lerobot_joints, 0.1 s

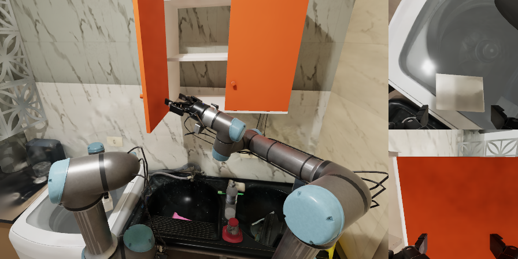R joints 128 -99 102 -200 -64 8, 264 215 764, 41 88 25, -91 42 0, 88. L joints 120 -98 125 -123 -89 85, 291 637 188, 8 6 -100, 81 57 10, 88. Camera -545 1 996, 90 14 -41, 15 -99 0
{"right_j1.pos": 127.7, "right_j2.pos": -98.7, "right_j3.pos": 102.2, "right_j4.pos": -199.9, "right_j5.pos": -63.9, "right_j6.pos": 7.7, "right_grip.pos": 100, "left_j1.pos": 119.8, "left_j2.pos": -97.7, "left_j3.pos": 125.3, "left_j4.pos": -123.2, "left_j5.pos": -89.2, "left_j6.pos": 84.8, "left_grip.pos": 100}

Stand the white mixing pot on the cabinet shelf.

{"right_j1.pos": 127.7, "right_j2.pos": -98.7, "right_j3.pos": 102.2, "right_j4.pos": -199.9, "right_j5.pos": -63.9, "right_j6.pos": 7.7, "right_grip.pos": 100, "left_j1.pos": 120.2, "left_j2.pos": -97.0, "left_j3.pos": 125.1, "left_j4.pos": -123.6, "left_j5.pos": -89.5, "left_j6.pos": 84.7, "left_grip.pos": 100}
